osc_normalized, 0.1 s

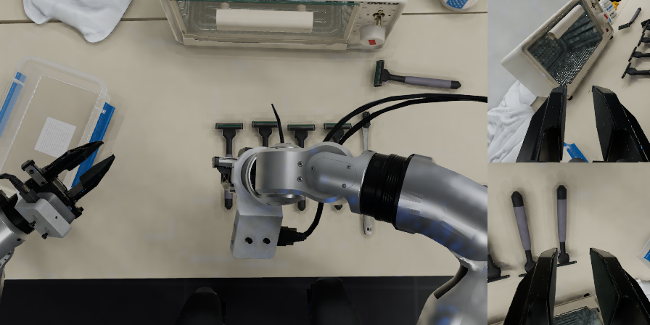R 254 27 103, 9 30 -95, 4 95 30, 25. L 287 196 124, 61 -80 -3, -65 -47 -60, 20. Camera 150 -6 842, 17 4 -99, -2 -100 -4

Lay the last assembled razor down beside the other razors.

done
